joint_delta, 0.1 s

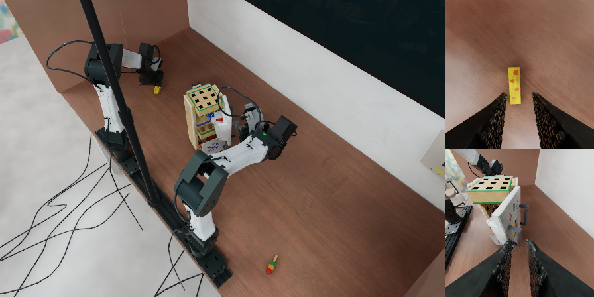R joints 5 88 66 -32 -61 -50, 339 -73 239, 21 89 -41, 97 -24 -1, 22. L joints 37 103 57 -14 0 0, 329 495 58, 41 28 -87, 60 -80 2, 42. Camera -168 -549 1070, 38 44 -81, 76 -65 0

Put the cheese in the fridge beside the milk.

R499495503505489502501 L506518505516484494501
